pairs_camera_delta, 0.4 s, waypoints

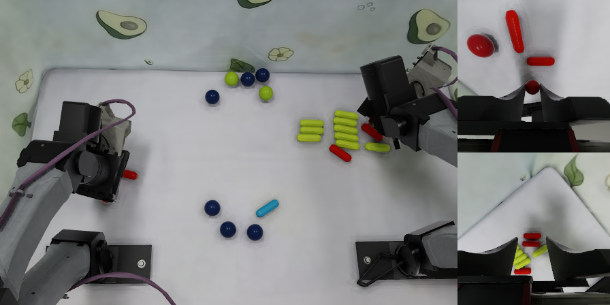R 337 -79 828, 45 -28 85, 77 60 -21, 66. L -248 79 806, 5 13 99, 97 24 -8, 33. Camera 819, 0 -33 -94

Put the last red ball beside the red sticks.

R: position x=+2 y=+5 z=+18 rotation rx=+0.2 ry=+0.0 rz=+0.1 grip=-1 | L: position x=+0 y=-1 z=-1 rotation rx=+0.2 ry=+0.0 rz=-0.1 grip=+20
